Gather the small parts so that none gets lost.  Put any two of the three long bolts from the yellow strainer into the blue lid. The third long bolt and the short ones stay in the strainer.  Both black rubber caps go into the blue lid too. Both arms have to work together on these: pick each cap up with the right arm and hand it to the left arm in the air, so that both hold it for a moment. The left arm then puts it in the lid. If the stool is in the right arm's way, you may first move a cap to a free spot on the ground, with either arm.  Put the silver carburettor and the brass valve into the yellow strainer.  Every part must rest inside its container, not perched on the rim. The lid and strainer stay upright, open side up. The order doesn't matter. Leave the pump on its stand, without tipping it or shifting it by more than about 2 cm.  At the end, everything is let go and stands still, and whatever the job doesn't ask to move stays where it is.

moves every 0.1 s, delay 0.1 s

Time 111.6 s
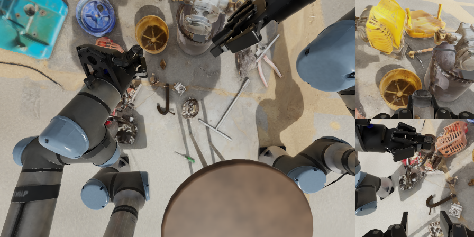C596 R527590278437568464523561576044 L471615287529564571595485474023

R602512469 L425553561500516505490
R602512469 L425552562500516505490
R595511471 L425552562500515506490
R587510473 L425553562500515506490
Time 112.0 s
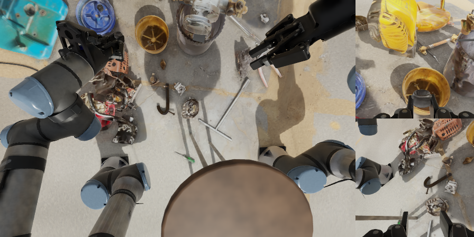C596 R551592271437568464523561576044 L453628302536566566592489462023

R569508478 L425553562501515506490
R554507483 L425554562501516506490
R535505488 L425554562501516505490
R521503493 L424554562501516505490
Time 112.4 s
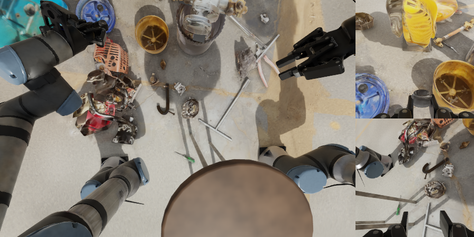C596 R569594266437568464523561576044 L435641317540568561587494450023

R511502496 L425556561501515505490
R505501498 L426557560501515505490
R503501499 L437564551501513505490
L448571542501511504490
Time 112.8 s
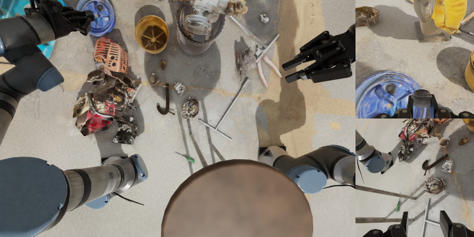C596 R573595265437568464523561576044 L417654331545570556580497440023

L465569528500507503490
L478566517500504502490
L488553509
L494542505
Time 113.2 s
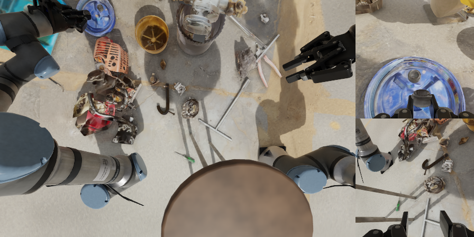C596 R573595264437568463523561576044 L408670339547571553575500434023

L496528502
L498517501
L498509501
L499505501
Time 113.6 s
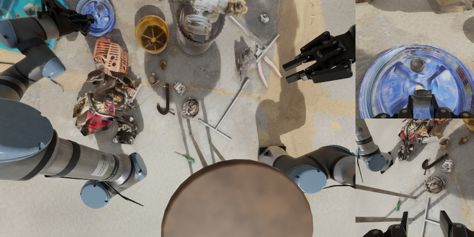C596 R573595264437568463523561576044 L407678340547571553575500434023

L499502500
hold
hold
hold
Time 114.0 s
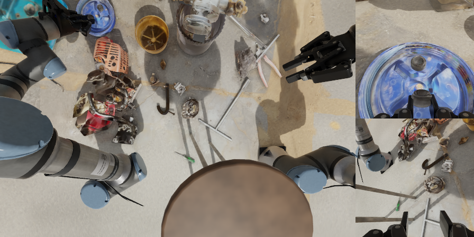C596 R573595264437568463523561576044 L406679340547571553575500434023

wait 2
L500499500500500500516
L500499500500500500516
L501499500500500500516
L501499500500500500516
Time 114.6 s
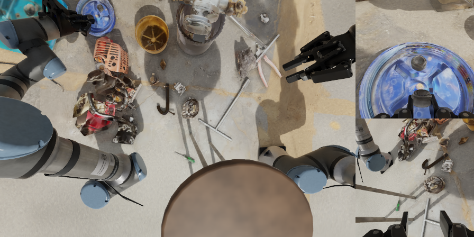C596 R573595264437568464523561576044 L406679340547571553575500434023

L498489497500500500516
L495479494
L499461487497492500478
L503446482495484501478
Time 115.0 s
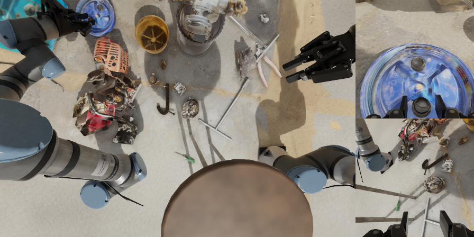C596 R573595264437568464523561576044 L406677340546571553575500434039

L519447480490470502478
L534453481486458503490
L547461482483450504485
L554467483482444504500
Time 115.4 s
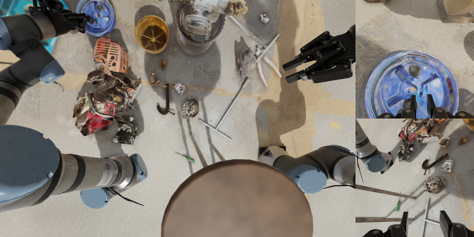C596 R573595264437568464523561576044 L409665335534576555587497451017

L558471484481441503500
L560472483481440503500
L562475483481439501500
L563476483481439500500
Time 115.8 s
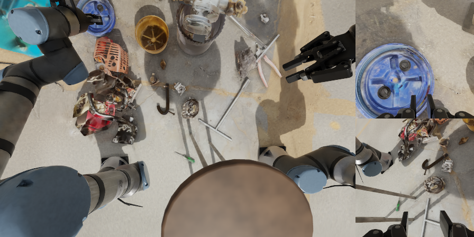C596 R573595264437568464523561576044 L423659331506586550600495498017

L565479482482439498500
L566482482482440496500
L567485482483440494500
L568490481483440492500
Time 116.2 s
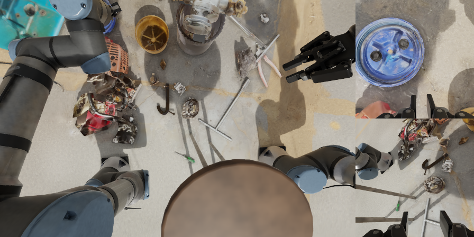C596 R573595264437568464523561576044 L438653327486593533588496548017

L569494481484440489500
L570496481485440487500
L571498481486440485500
L571500481487440484500
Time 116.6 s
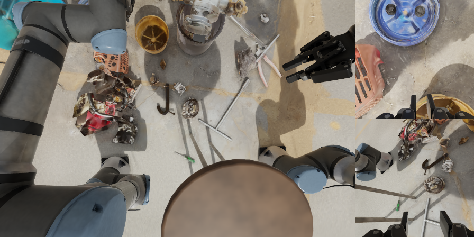C596 R573595264437568464523561576044 L454651323484598512554499584017

L567512482488444485500
L562524483489448486500
L546534486492462490500
L531541490494475493500
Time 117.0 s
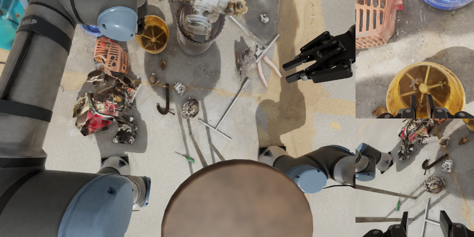C596 R573595264437568464523561576044 L470653319495600497509504599017

L518533493496486496500
L509525496498493498500
L505516498499497499500
L503509499
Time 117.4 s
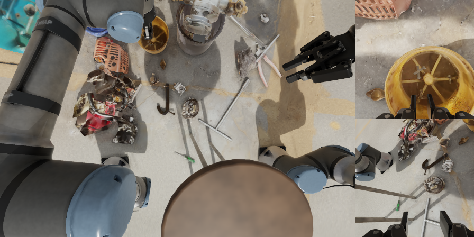C596 R573595264437568464523561576044 L476661317500600493493507600017

L502506499
L502504500
L501503500
L501502500
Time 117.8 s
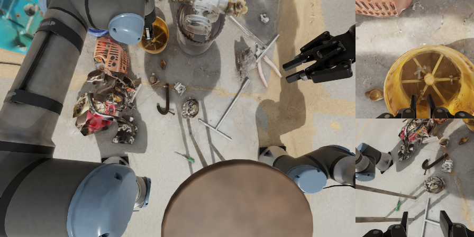C596 R573595264437568464523561576044 L476662317501600492493508599017

hold
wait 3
L499510499
L499521499
L498537497
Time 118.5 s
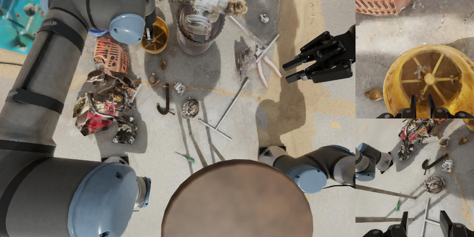C596 R573595264437568464523561576044 L476663317501600492493508599017

L498551496499500500500
L498554496
L498554496
L499544496
